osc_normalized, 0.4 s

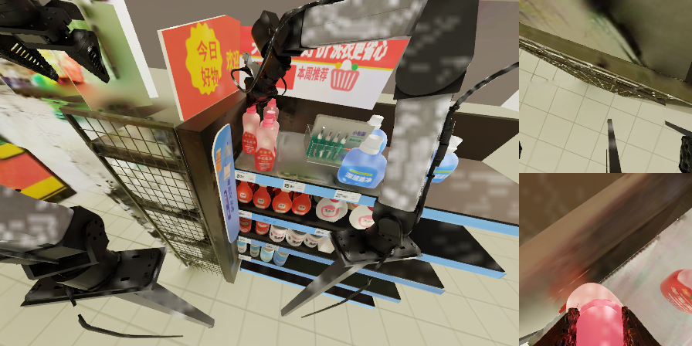R 438 -21 211, 56 33 -76, 51 -86 0, 27. L 275 354 303, 46 1 -89, 0 -100 -1, 94. Camera -126 27 367, 75 -13 -65, -12 -99 6

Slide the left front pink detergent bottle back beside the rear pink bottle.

[0.004, -0.006, 0.006, -0.003, 0.001, -0.005, 0.59, 0.000, 0.000, 0.000, 0.000, 0.000, 0.000, -1.00]
